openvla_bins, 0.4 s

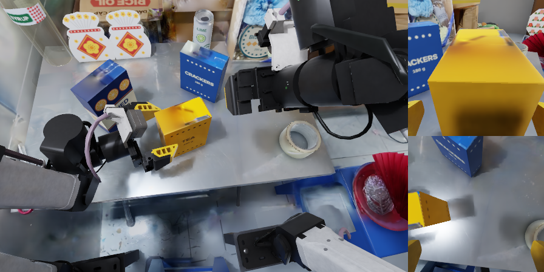R 104 -79 385, -21 -12 97, 97 -17 19, 93. L -89 -15 478, 88 -33 33, 44 83 -35, 90. Camera 551, 9 -41 -91

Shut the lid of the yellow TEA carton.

128 128 128 127 127 127 255 94 142 112 111 111 113 248
